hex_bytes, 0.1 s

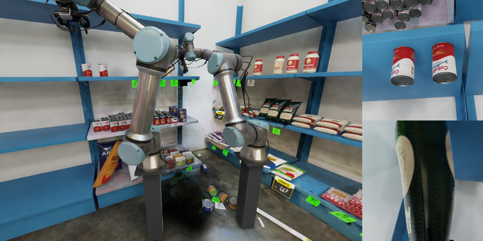R 10 -198 1551, -18 36 92, -95 19 -26, 22. L -545 -257 908, -25 53 81, -96 0 -29, 66. Camera 794, 0 26 97, 100 1 0

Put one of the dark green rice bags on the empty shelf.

8027FC802800800800FF98008008008008008003DE
